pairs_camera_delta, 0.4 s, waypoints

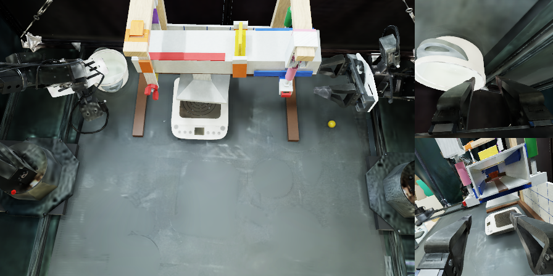R 239 -130 713, -99 -9 -10, 1 -78 62, 60. L -337 -173 896, -15 -13 98, -90 43 -8, 34. Camera 836, 0 -36 -93

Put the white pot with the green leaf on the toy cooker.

R: rotation rx=+0.0 ry=+0.1 rz=+0.1 grip=+1 | L: position x=-3 y=-5 z=+19 rotation rx=+0.1 ry=+0.1 rz=-0.2 grip=-1
